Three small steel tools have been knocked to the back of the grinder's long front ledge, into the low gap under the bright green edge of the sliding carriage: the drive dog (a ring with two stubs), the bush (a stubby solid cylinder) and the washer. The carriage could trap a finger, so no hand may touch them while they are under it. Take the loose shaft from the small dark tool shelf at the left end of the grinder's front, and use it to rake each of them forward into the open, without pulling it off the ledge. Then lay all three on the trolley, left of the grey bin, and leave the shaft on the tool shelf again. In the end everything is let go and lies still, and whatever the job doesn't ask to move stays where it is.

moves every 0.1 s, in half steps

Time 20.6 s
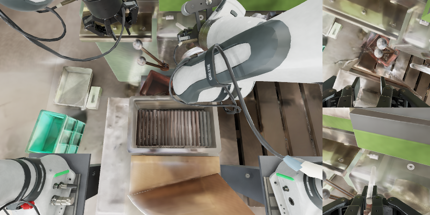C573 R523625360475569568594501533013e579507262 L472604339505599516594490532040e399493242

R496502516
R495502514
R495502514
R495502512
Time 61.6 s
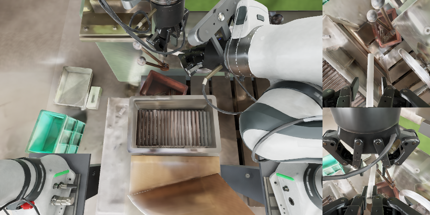C573 R515606322448572546567501575013e612493240 L507611330505600495567500574044e421498258

L511506493
L511506493
L509506495
L506506498
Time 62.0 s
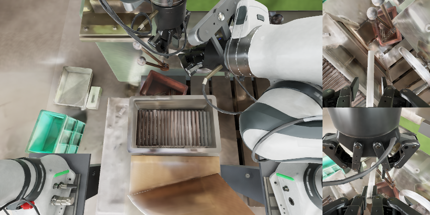C573 R515606322448572546567501574013e612493240 L508612329506600494567500574044e422498258

L502504501
hold
L499498504
L499496504
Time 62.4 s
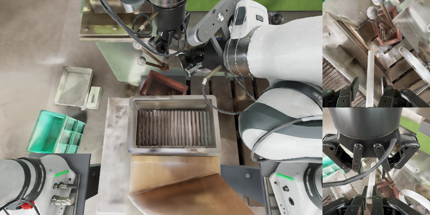C573 R515607322448572546567501574013e612493240 L508612329506600494567501574044e422498258

L501496502
hold
hold
hold
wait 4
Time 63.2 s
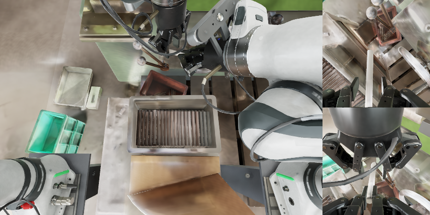C573 R515607323448572546567501574013e612493240 L508612329506600494567500574044e422498258

L498500499500500500460
L498500499500500500460
L498500499500500500460
L498500499500500500468
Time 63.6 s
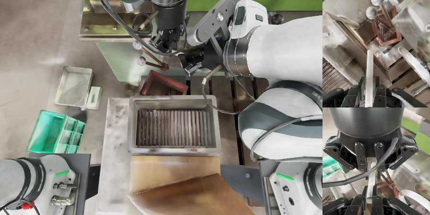C573 R515607323448572546567500575013e612493240 L508612329506600494567500574018e422498258

L498500499500500500478
L498500499500500500487
L498500499500500500488
L498500499500500500488
L498500499500500500489
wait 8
